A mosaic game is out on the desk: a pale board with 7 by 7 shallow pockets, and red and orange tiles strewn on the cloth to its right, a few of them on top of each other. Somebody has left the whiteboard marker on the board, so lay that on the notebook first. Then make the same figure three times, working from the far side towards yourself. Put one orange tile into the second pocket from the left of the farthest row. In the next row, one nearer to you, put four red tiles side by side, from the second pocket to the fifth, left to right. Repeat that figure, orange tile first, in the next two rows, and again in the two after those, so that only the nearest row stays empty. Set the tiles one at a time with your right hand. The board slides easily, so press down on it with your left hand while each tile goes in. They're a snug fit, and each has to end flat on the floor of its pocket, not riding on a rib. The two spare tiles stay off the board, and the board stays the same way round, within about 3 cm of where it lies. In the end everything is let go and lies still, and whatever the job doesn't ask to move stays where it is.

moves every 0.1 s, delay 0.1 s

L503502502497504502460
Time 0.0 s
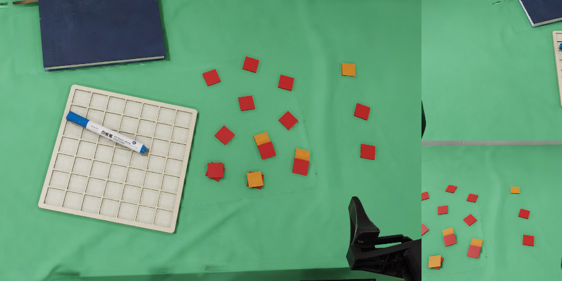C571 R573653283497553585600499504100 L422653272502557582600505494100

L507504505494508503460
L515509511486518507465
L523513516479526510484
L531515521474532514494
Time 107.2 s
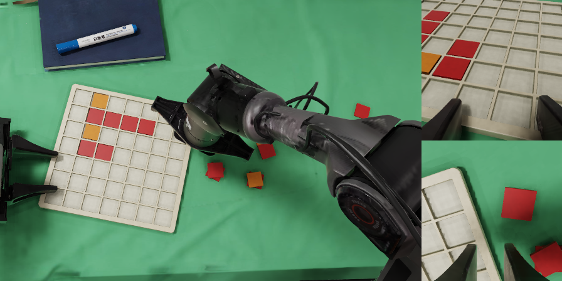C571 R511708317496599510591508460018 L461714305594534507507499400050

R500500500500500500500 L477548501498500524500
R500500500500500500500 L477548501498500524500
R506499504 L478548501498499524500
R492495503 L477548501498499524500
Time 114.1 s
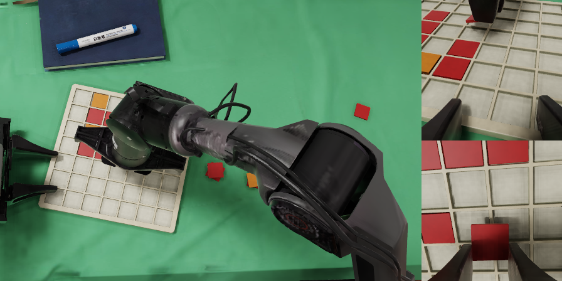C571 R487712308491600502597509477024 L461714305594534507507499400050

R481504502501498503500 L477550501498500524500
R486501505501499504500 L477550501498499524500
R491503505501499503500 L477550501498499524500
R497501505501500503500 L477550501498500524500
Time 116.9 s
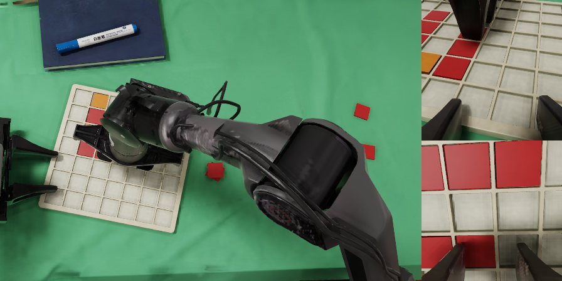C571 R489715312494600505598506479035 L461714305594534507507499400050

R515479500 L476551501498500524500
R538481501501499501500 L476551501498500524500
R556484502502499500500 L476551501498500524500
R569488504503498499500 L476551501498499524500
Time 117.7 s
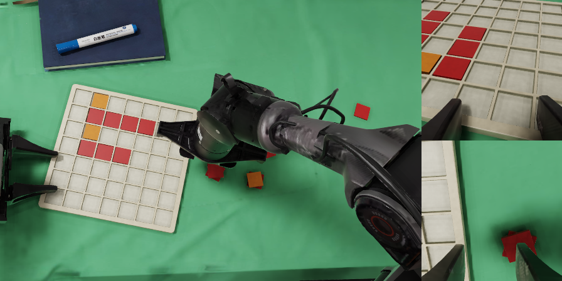C571 R527707313499600507598503479035 L461714305594534507507499400050

R574495507507496498500 L476551501498500524500
R574496507507496498500 L476551501498500524500
R575497507508496498500 L476551501498500524500
R575497507508495498500 L476551501498499524500
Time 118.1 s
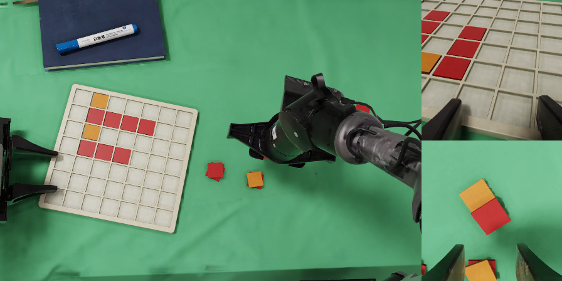C571 R550707314501599512598501479035 L461714305594534506507499400050

R575498508508495497500 L476551501498499524500
R574498508507495497500 L476551501498500524500
R573499508506496498500 L476551501498500524500
R563501508506497499500 L476551501498499524500
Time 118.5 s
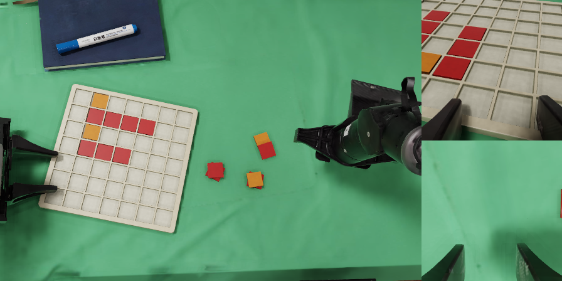C571 R577707315504599517598499482035 L461714305594534506507499400050

R554503508505497499500 L476551501498499524500
R532508507504498499500 L476551501498500524500
R516511508504498500500 L476551501498500524500
R505507509504499500500 L476551501498499524500
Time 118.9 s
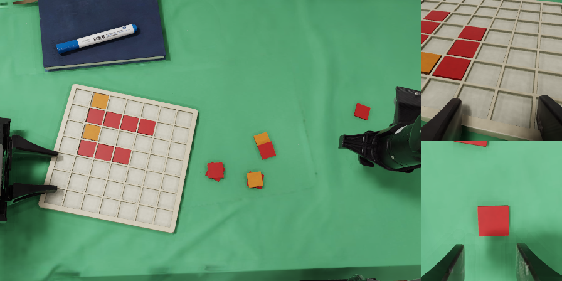C571 R593710315504598519599499485035 L461714305594534506507499400050

R502503507503500500500 L476551501498499524500
R501501506 L476551501498500524500
R500500505 L476551501498500524500
R500500505 L476550501498499524500
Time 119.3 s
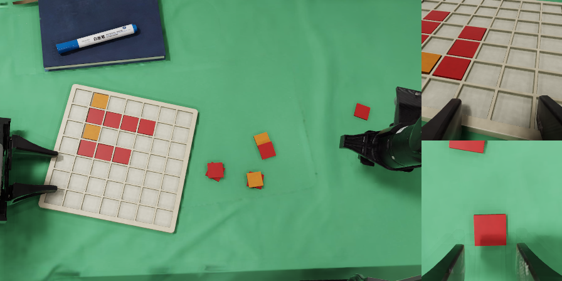C571 R593711316503598520599500485035 L461714305594534506507499400050

R500500505 L477550501498499524500
R500500504 L477550501498500524500
R500499503 L477550501498500524500
R500499503 L477551501498499524500
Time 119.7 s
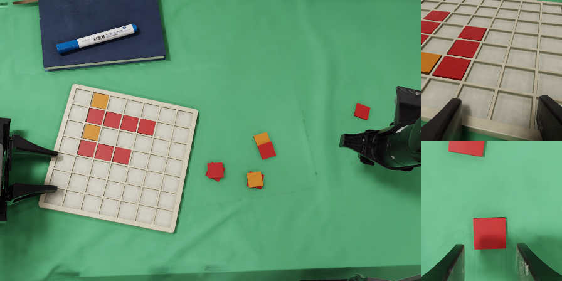C571 R593711317504598521599500485035 L461714305594534506507499400050

R500499502 L476551501498499524500
R500499502 L477550501498500524500
R501499502 L477550501498500524500
L477550501498499524500
L477550501498499524500
L477550501498500524500
L477550501498500524500
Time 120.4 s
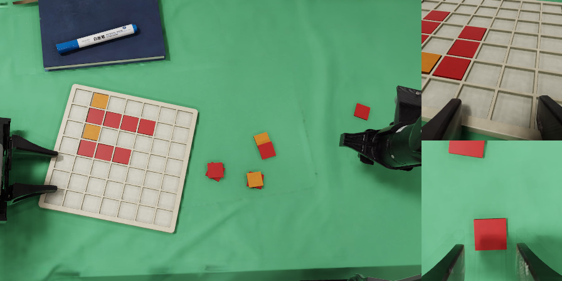C571 R593711317504598521599500484035 L461714305594534506507499400050

L477550501498499524500
L477550501498499524500
L477550501498500524500
L477550501498500524500
R500507500 L477550501498499524500
R500514500 L477550501498499524500
R500516500 L477550501498500524500
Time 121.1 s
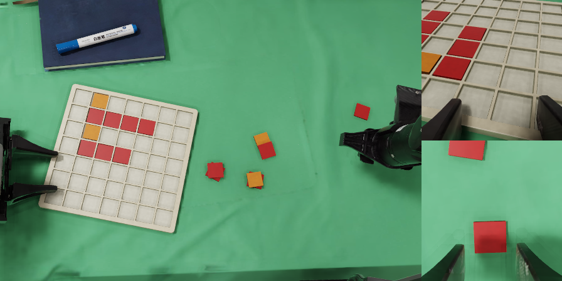C571 R593712317504598521599500485035 L461714305594534506507499400050

R500514499 L477550501498500524500
R498510495 L477550501498499524500
R497506493 L477550501498499524500
R497504492 L477550501498500524500
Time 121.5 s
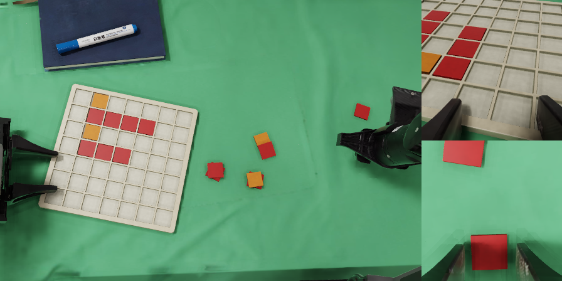C571 R594715319504597523599500485035 L461714305594534506507499400050

R498503492 L477550501498500524500
R498502493500500500485 L477550501498499524500
R498502494500500500485 L477550501498499524500
R498502494500500500493 L477550501498500524500
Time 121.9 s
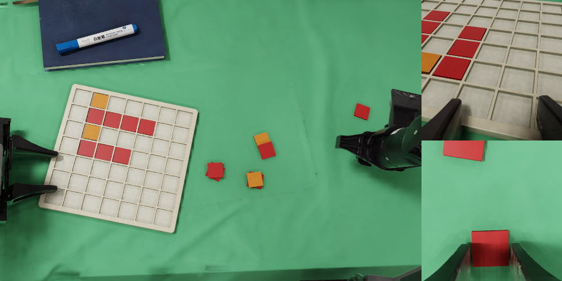C571 R593716318504597523599500485024 L461714305594534506507499400050

R498501494 L477550501498500524500
R498501494 L477550501498499524500
R498501495 L477550501498499524500
R499501496498500501506 L477550501498500524500
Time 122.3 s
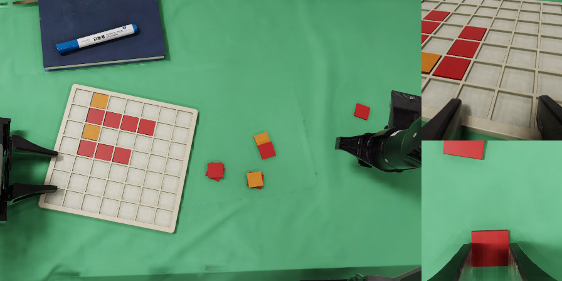C571 R593716317504597524599499485024 L461714305594534506507499400050

R499501497 L477550501498500524500
R499501497 L477550501498500524500
R500501498 L477550501498499524500
L477550501498499524500
L477550500498500524500
L477550501498500524500
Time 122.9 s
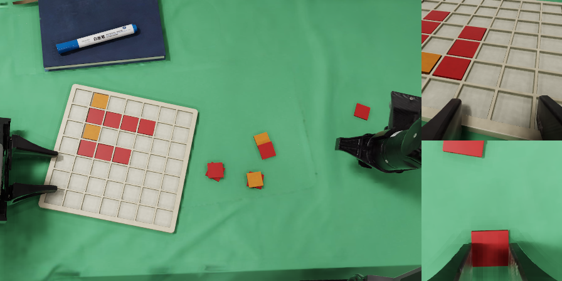C571 R593716317504597523599499485024 L461714305594534506507499400050

L477550501498499524500
L477550501498499524500
L477550501498500524500
R499500500 L477550501498500524500
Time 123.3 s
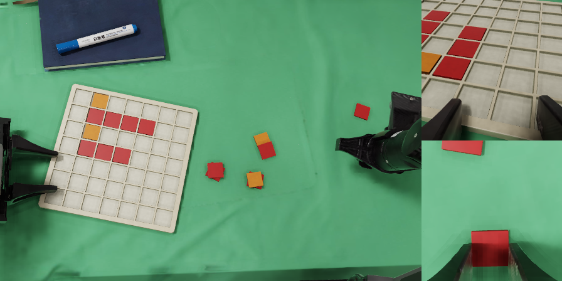C571 R593716317504597523599500485024 L461714305594534506507499400050

R499499500 L477550501498499524500
R499499500500500500514 L477550501498499524500
R500499500500500500510 L477549501498500524500
R500499502501500499505 L477549501498500524500
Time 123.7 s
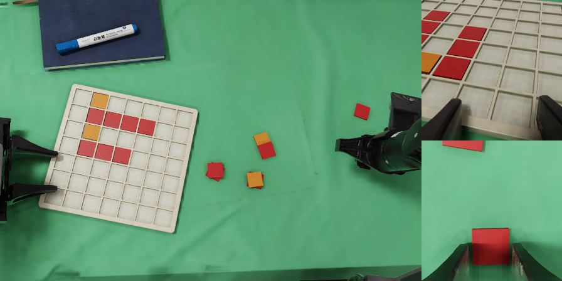C571 R593716316503598521599500485032 L461714305594534506507499400050

R501499503 L477550501498499524500
R501499504 L477550501498499524500
R501499503 L477549501498500524500
R502497504 L477549500498500524500
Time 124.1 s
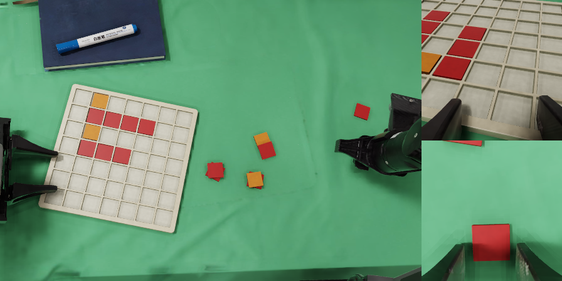C571 R593716316503598521599500484035 L461714305594534506507499400050

R502496504 L477550501498499524500
R502498504 L477550501498499524500
R501500504 L477550501498500524500
R501500503 L477550501498500524500
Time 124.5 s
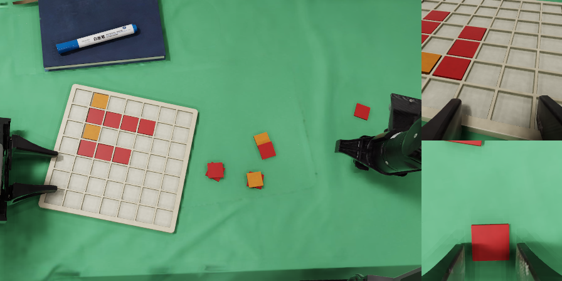C571 R593716316503598521599500484035 L461714305594534506507499400050

R501500502 L477550501498499524500
R500500501 L477550501498499524500
R500500500 L477550501498500524500
R500500500501500500485 L477550501498500524500
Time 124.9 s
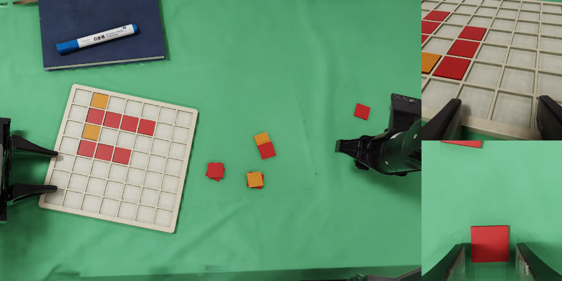C571 R593716316504598521599500484035 L461714305594534506507499400050

R500500500501500500485 L477549501498499524500
R499500500501500500493 L477549501498499524500
L477549501498500524500
L477549500498500524500
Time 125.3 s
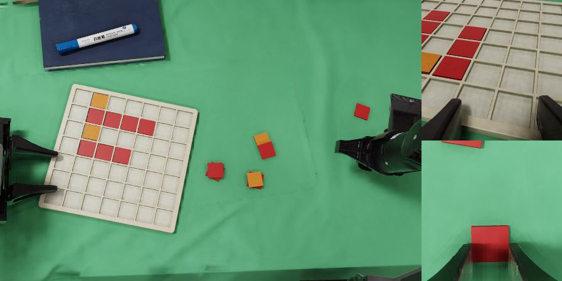C571 R593716316504597522599499485024 L461714305594534506507499400050

L477549501498499524500
R500500500500500500506 L477549501498499524500
L477550501498500524500
L477550501498500524500
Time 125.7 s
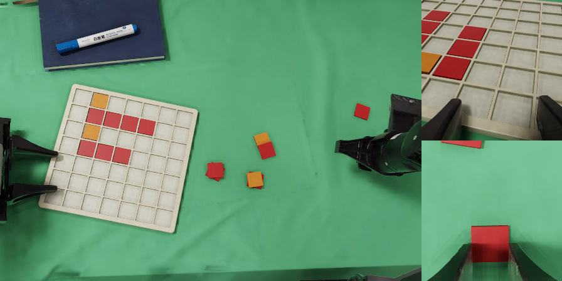C571 R593716316504597522599500484024 L461714305594534506507499400050

L477549501498499524500
L477549501498499524500
L477550501498500524500
L477549501498500524500
L477549501498499524500
R500493500 L477550501498499524500
R500487501 L477549501498500524500
R486482500500500501490 L477549501498500524500
R474479501 L477549501498499524500
R452481501499500501504 L477550501498499524500
